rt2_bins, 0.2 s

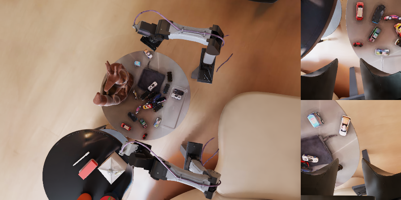R 350 -339 162, 28 -8 -96, -43 -90 -5, 47. L 337 250 214, 54 -16 -83, -27 -96 1, 44. Camera 300 26 1290, 2 -4 -100, -99 -16 -1

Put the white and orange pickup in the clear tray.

0 133 130 115 130 132 120 120 132 119 119 128 127 121 127
